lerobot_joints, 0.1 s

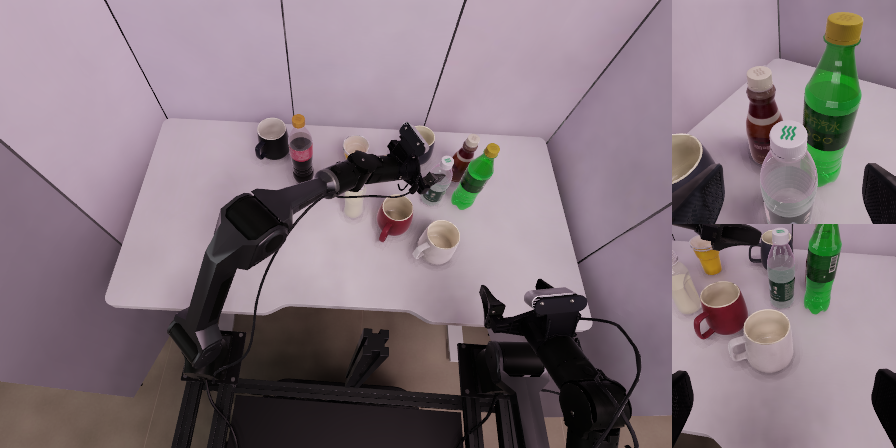R joints 1 1 -30 6 63 -7, 101 -276 268, 86 15 -49, 16 -99 -2, 100. L joints -42 124 -96 -83 16 91, 420 -159 202, 44 -79 -42, -87 -49 0, 79. Camera -125 46 925, 46 0 -89, 5 -100 2
{"right_j1.pos": 1.0, "right_j2.pos": 0.9, "right_j3.pos": -29.7, "right_j4.pos": 6.3, "right_j5.pos": 63.3, "right_j6.pos": -7.2, "right_grip.pos": 100, "left_j1.pos": -42.0, "left_j2.pos": 124.1, "left_j3.pos": -96.3, "left_j4.pos": -82.7, "left_j5.pos": 16.0, "left_j6.pos": 90.7, "left_grip.pos": 80}

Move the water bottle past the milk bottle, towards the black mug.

{"right_j1.pos": 1.0, "right_j2.pos": 0.9, "right_j3.pos": -29.7, "right_j4.pos": 6.3, "right_j5.pos": 63.3, "right_j6.pos": -7.2, "right_grip.pos": 100, "left_j1.pos": -42.2, "left_j2.pos": 126.9, "left_j3.pos": -100.2, "left_j4.pos": -79.8, "left_j5.pos": 15.8, "left_j6.pos": 87.5, "left_grip.pos": 81}
